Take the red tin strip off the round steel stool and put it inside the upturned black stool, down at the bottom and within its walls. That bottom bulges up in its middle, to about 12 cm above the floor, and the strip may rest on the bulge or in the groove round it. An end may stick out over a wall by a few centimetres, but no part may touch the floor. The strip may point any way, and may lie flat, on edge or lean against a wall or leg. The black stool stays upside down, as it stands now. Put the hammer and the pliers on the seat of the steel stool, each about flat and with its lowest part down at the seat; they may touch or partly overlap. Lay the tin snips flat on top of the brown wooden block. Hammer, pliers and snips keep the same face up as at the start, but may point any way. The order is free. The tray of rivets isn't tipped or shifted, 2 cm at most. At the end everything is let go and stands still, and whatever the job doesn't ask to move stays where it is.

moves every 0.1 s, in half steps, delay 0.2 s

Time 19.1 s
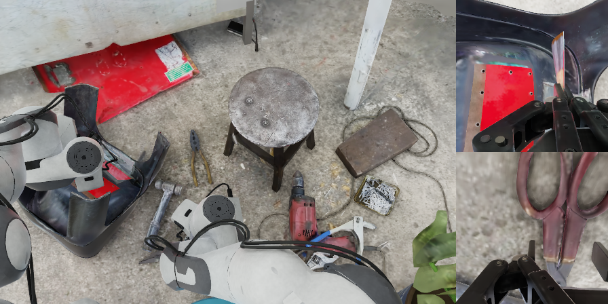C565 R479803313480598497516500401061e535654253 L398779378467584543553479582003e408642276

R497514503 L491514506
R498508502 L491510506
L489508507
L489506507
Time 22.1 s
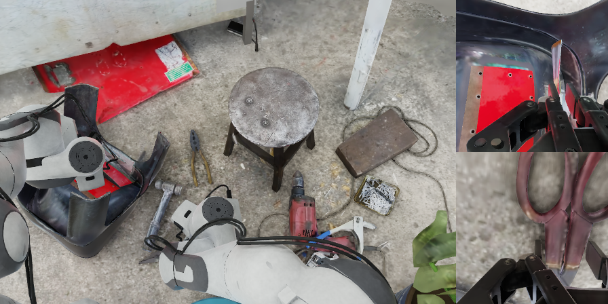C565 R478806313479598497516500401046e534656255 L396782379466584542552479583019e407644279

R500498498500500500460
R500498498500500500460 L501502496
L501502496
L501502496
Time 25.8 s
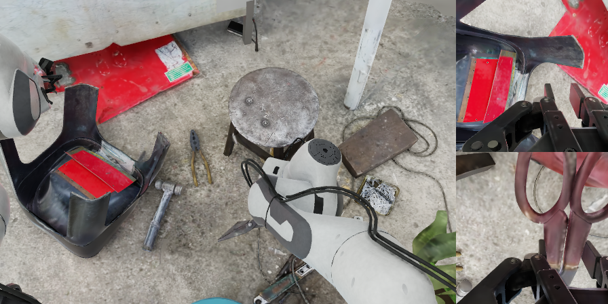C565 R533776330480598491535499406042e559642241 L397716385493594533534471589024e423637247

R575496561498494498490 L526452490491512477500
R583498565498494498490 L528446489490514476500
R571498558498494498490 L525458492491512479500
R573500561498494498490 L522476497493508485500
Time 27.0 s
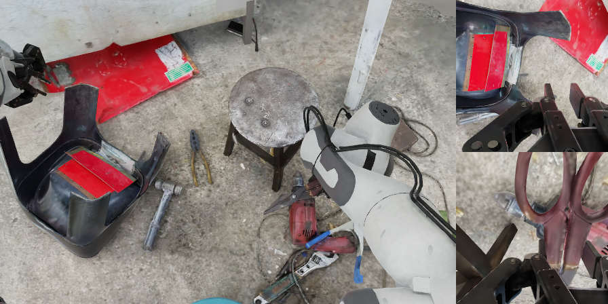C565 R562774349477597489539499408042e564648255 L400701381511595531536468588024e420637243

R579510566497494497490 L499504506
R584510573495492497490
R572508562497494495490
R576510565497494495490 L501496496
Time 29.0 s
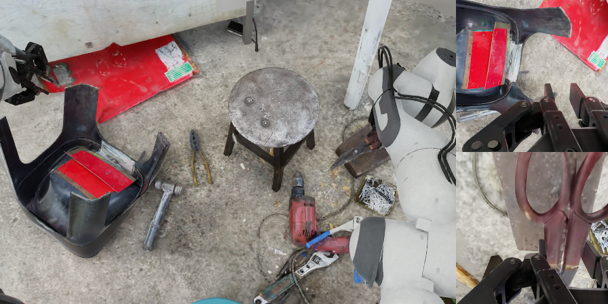C565 R609779386482598489547499412042e581681284 L401702382512595529536469588024e420637246

R541524536500496492490
R533526529500496492490
R528528524500496492490
R525526521498496492490
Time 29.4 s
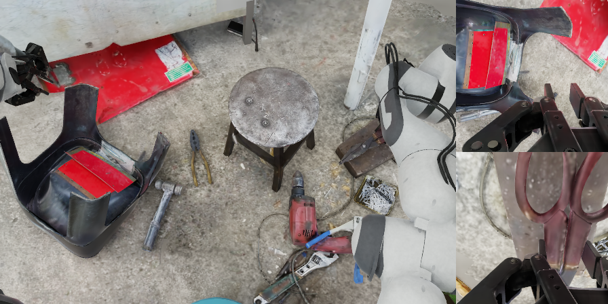C565 R615782391484598491548499412042e585690287 L401702382512595529536469588024e420637245

R522524517498496492490
R522522515499498494490
R522522515499498494490
R522520514499498494490
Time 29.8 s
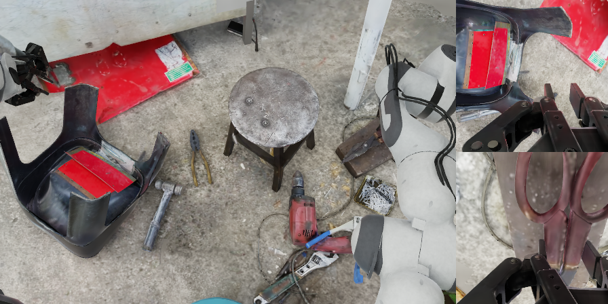C565 R618785393485598491548499412042e586696289 L401702382512595529536469588024e420637245

R519516512499498494490
R514514509499498494490
R512510506499498494490
R509506504499498494490
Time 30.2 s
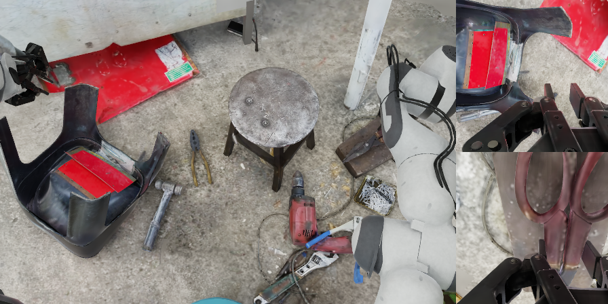C565 R619787395485599491548500412042e588700290 L401702382512595529536469588024e420637245

R509504504499498494490
R509504504499498494490
R507506503
R504506501
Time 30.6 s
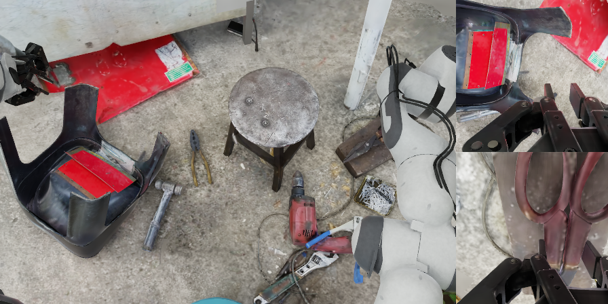C565 R620787395486599492549499413042e588701290 L401702382512595529536469588024e420637245

R502504500
hold
hold
hold
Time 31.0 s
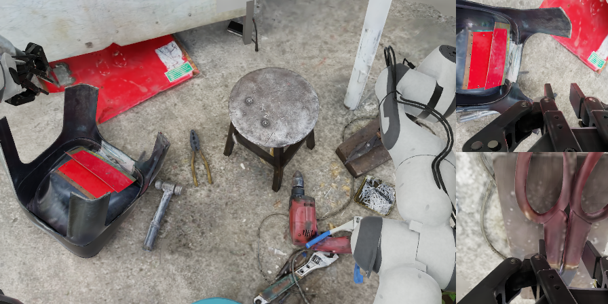C565 R621788395488599491550498413042e588702290 L401702382512595529536469588024e420637245

hold
hold
hold
R498506498
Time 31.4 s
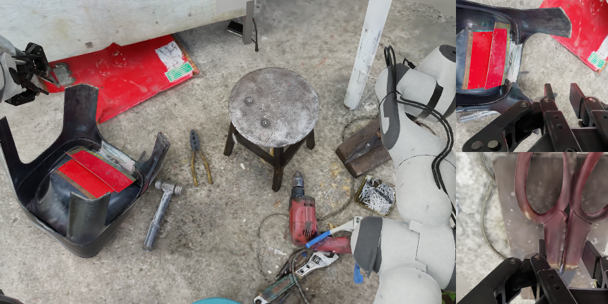C565 R621788395488599491549498413042e588703290 L401702382512595529536469588024e420637245

R498512498
R498514498
R500518498
R500522500
R500524502
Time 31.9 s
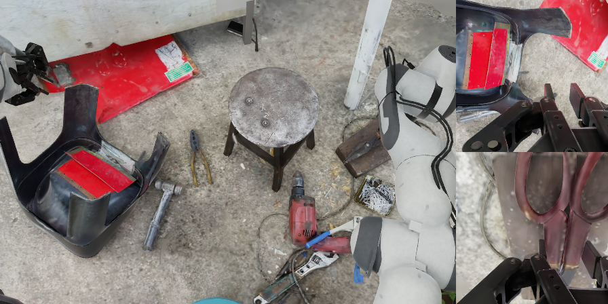C565 R620789395487599491549498413042e588703290 L401702382512595529536469588024e420637245

R500524502
R503518503
R504512507
R504508507
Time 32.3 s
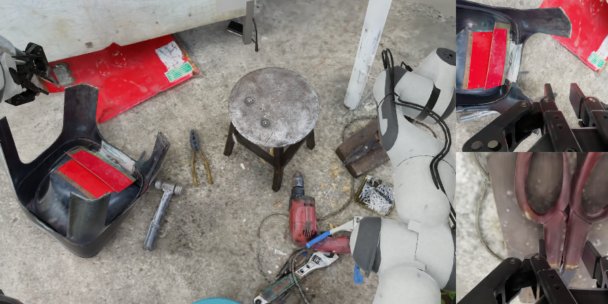C565 R620791394487599489549497413042e588704290 L401702382512595529536469588024e420637245

R504506509
R504506509
R504506509
R504506507
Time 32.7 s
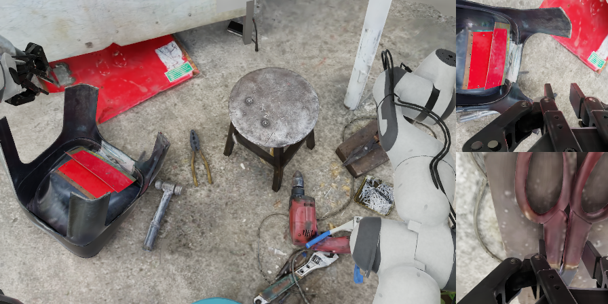C565 R620792394487599489549497413042e588704291 L401702382512595529536469588024e420637245

R503506503
R500504502
hold
hold
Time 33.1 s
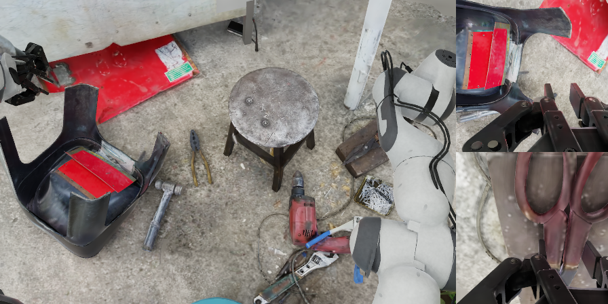C565 R620792395488599491549498413042e588705291 L401702382512595529536469588024e420637245

hold
hold
R500498498498500500528
R500498498498500500528
R500498498498500500528
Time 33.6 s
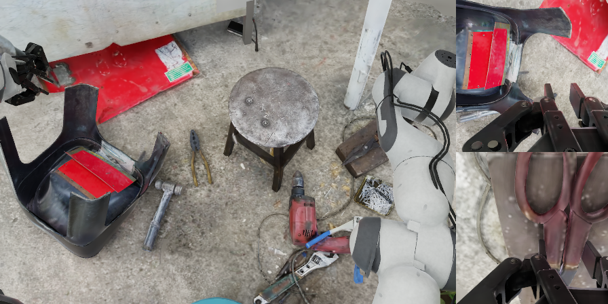C565 R620793396488599491549498413042e588705291 L401702382512595529536469588024e420637245

R499500496498500500522
R499504494498500500514
R498508492496500501505
R498506492
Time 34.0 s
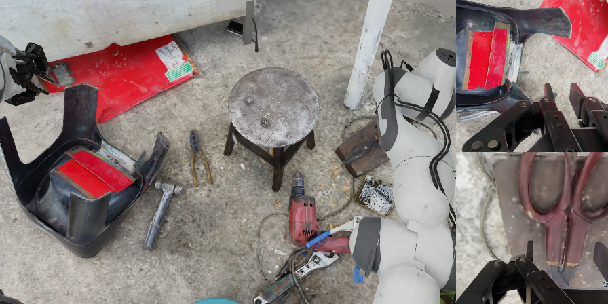C565 R621792396488599492549499413067e588705291 L401702382512595529536469588024e420637245

R499506496
R500506500
R500504502
hold
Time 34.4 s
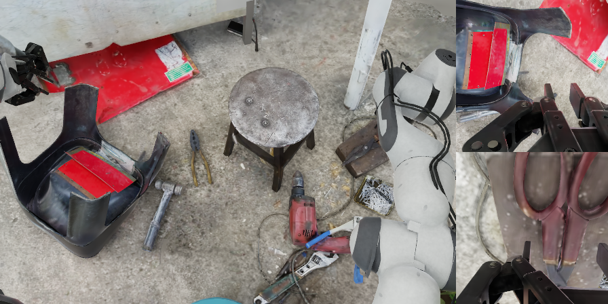C565 R620792395488599490549497413069e588705291 L401702382512595529536469588024e420637245

hold
hold
hold
hold
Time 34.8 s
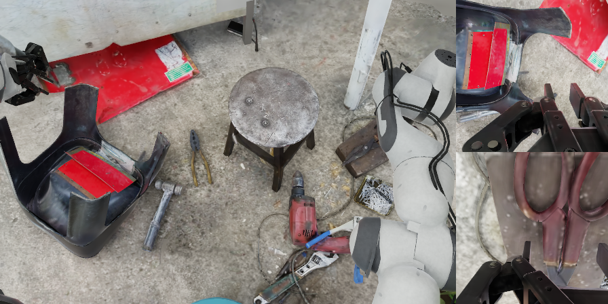C565 R620793395488599490549497413069e588705291 L401702382512595529536469588024e420637245

R500490500
R498482498
R480460486502508502500
R463440472502516502500
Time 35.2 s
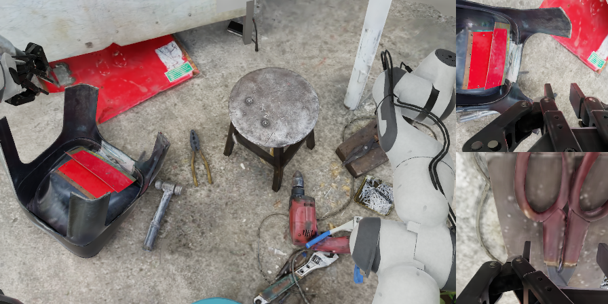C565 R621792395488599490549497413069e588705291 L401702382512595529536469588024e420637245

R440434452503524503500
R422432436503528503500
R408440420501532506500
R403454407504534507500
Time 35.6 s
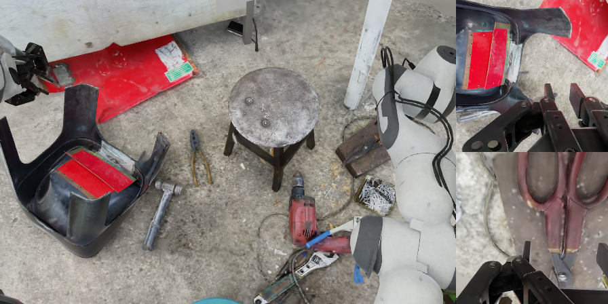C565 R618786395488599493542499409069e586697289 L401702382512595529536469588024e420637245

R405464399504536507500
R408470394504536507500
R434478408503528505500
R434478410505528505500
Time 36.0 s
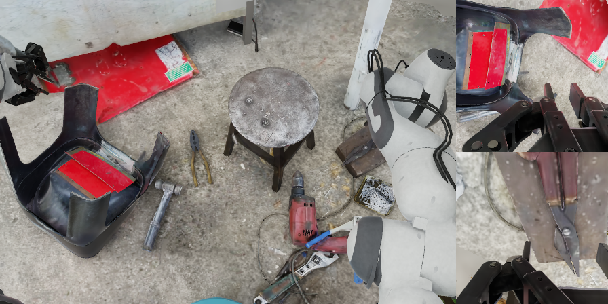C565 R605780389485599496528500404069e579679283 L401702382512595529536469588024e420637245

R432480411507532505500
R426480408507536505500
R441482421507528505500
R439480420507528505500
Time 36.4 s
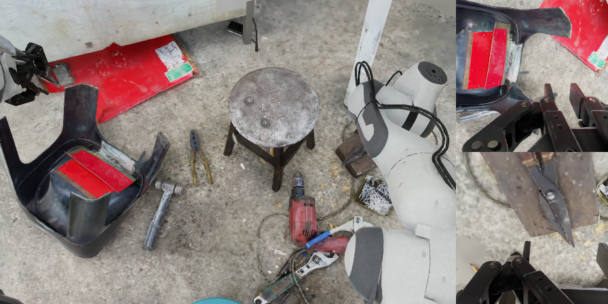C565 R596778381483599499515501401069e575667276 L401702382512595529536469588024e420637245

R435478421507530505500
R427480414509534504500
R442482427507528505500
R438482426509528504500
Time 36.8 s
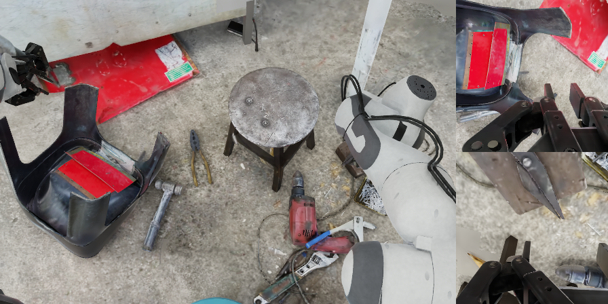C565 R586776374482598503503503400069e571659269 L401702382512595529536469588024e420637245

R436482424509532504500
R426482420510536506500
R443484431507528505500
R439484430507528505500
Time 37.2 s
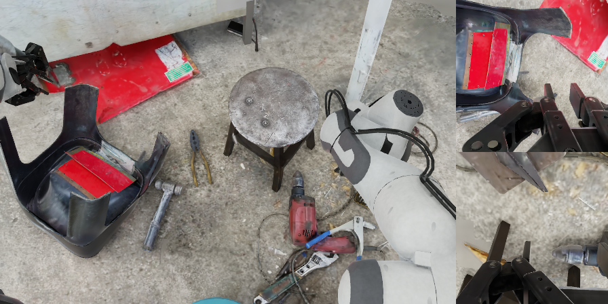C565 R576775368481598507489505401069e567653262 L401702382512595529536469588024e420637245

R437484430510530506500
R428486426510534506500
R444488435509528504500
R442488433510528506500
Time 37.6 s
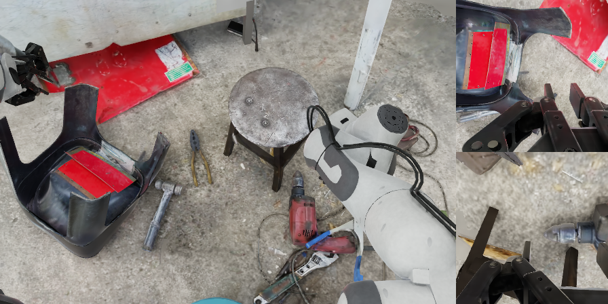C565 R566774363481597511477507403069e565649256 L401702382512595529536469588024e420637245

R440486434510530506500
R431488430510534508500
R449488438509528504500
R445490437510528506500
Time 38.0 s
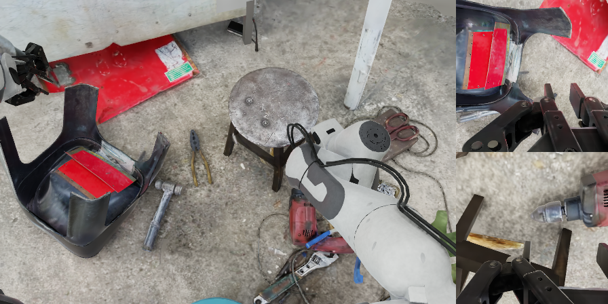C565 R555773357480597517465509407069e563645250 L401702382512595529536469588024e420637245

R443490437510530506500
R434490435510534506500
R452492443509526504500
R447494448510528506500
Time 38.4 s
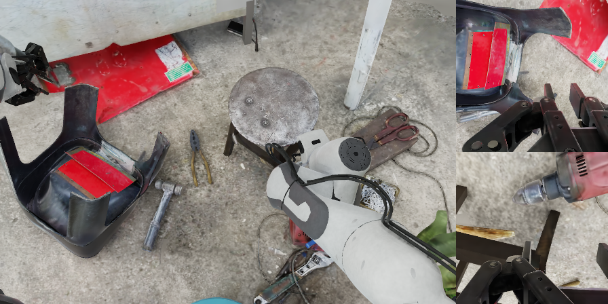C565 R544773352481596522453510412069e560643245 L401702382512595529536469588024e420637245

R445498455510532506500
R435500457510536506500
R425506466508536506500
R422512475508536506500
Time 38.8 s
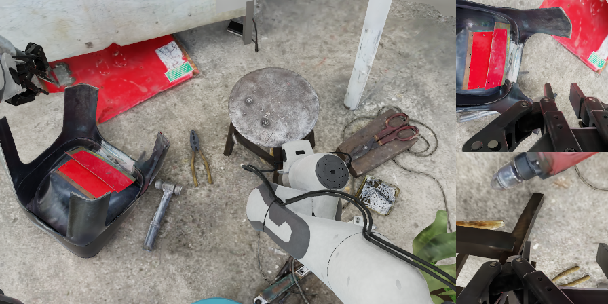C565 R533773349481594527441511420069e558642242 L401702382512595529536469588024e420637245

R437514484507534505500
R442524499505534505500
R445530512505534505500
R444532525505534505500
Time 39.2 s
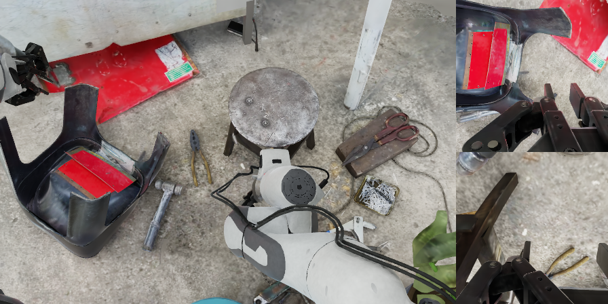C565 R518773347483593532429511431069e554643242 L401702382512595529536469588024e420637245

R439534540505534505500
R437538549503534505500
R437538555503532505500
R461530546505524503500
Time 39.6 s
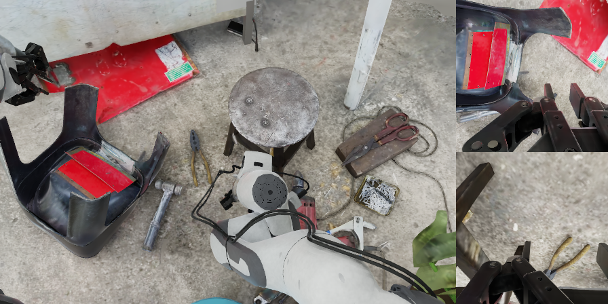C565 R507777349485592535418508443069e547646246 L401702382512595529536469588024e420637245

R464532551505522503500
R465532555505524503500
R462530560505526503500
R455534566503526503500
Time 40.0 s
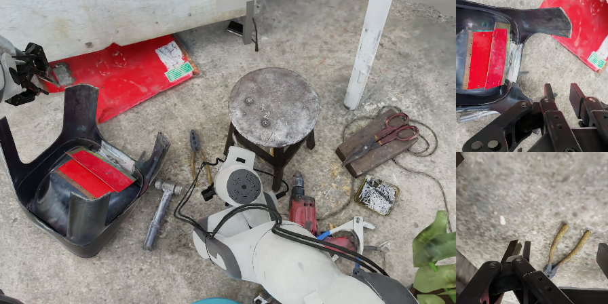C565 R497782355487592537411506454069e538652251 L401702382512595529536469588024e420637245

R454538566501526504500
R469532554501522504500
R475528551501520504500
R482524547500518502500
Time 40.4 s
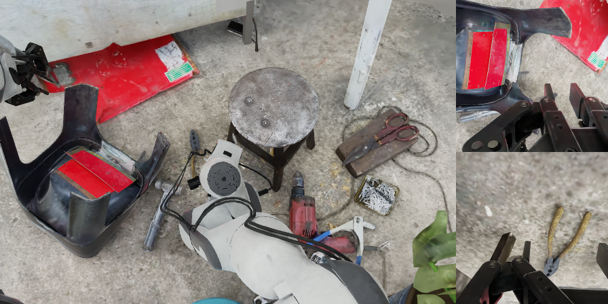C565 R488786364489591539407504464069e530659256 L401702382512595529536469588024e420637245

R485520542500518502500
R492514535500514502500
R494512528500512502500
R499510523500510500500
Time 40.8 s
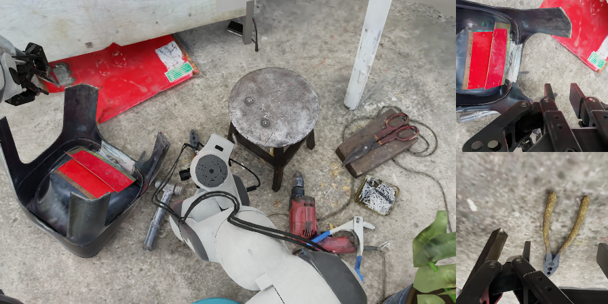C565 R483790370490591540404502471069e525665260 L401702382512595529536469588024e420637245

R501508520500510500500
R502506518500510500500
R504504518502510500500
R504504516502510500500
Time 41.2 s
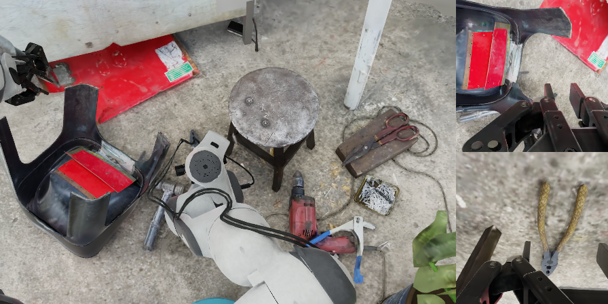C565 R481792373490591540403501474069e523668262 L401702382512595529536469588024e420637245

R504504516500508500500
R507504511500506500500
R512500508
R515498505
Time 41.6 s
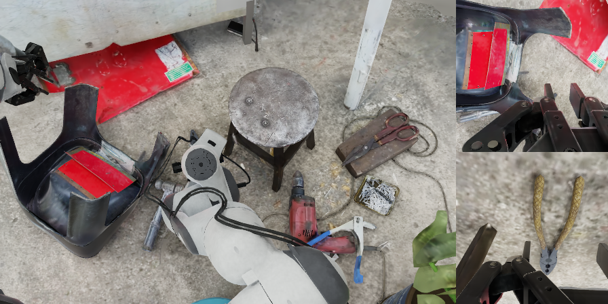C565 R479793376490591540403500477069e521671263 L401702382512595529536469588024e420637245

R517498502
R518496500
R518496500
R516498498
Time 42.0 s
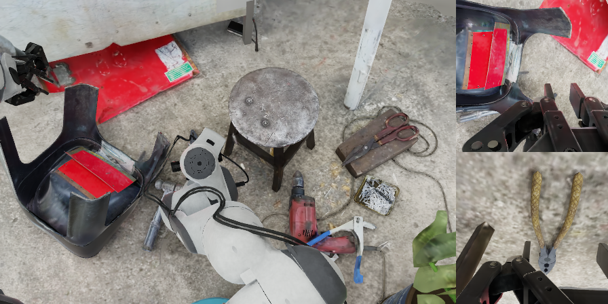C565 R478793376490591541403500477069e521672263 L401702382512595529536469588024e420637245

R511498495
R506500492
R505500493
R503502493
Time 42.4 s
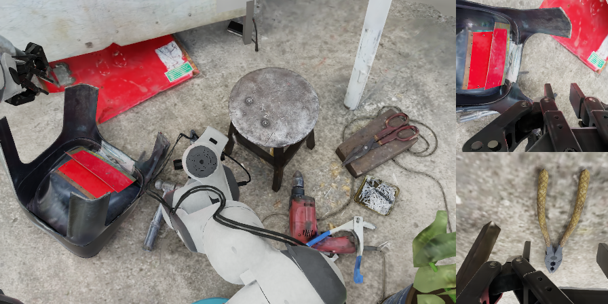C565 R480793377491591541402500479069e521672263 L401702382512595529536469588024e420637245

R503500495
R503498497
R502496500
R500496500
